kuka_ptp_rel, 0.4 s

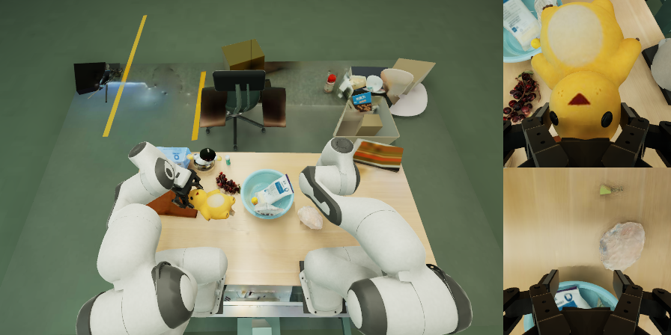R joints 2 -35 1 -164 2 130 48, 328 -230 223, 1 2 -100, -100 2 -1, 61. L joints 4 -35 15 -161 -13 112 89, 276 268 238, -14 -40 -91, -93 38 -2, 70. Camera -111 44 1237, 46 0 -89, -1 -100 0

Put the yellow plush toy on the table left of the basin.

R: PTP_REL {A1 5.11, A2 -2.20, A3 5.69, A4 -0.89, A5 4.10, A6 -0.24, A7 7.25}
R: GRIP(67.6)
L: PTP_REL {A1 5.66, A2 3.58, A3 8.57, A4 -1.08, A5 2.26, A6 -2.90, A7 6.04}
L: GRIP(30.4)
